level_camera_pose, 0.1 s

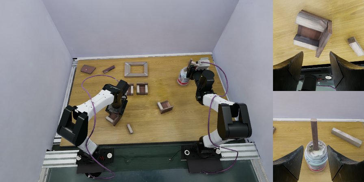R 325 762 643, -8 5 100, 100 0 8, 46. L -150 886 395, -7 98 16, 95 12 -29, 52. Camera 970, -2 85 53, 100 2 0
R581690411492505600600500508046 L463721349493598516595512471052

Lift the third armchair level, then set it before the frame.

L465722347501600506585502448052
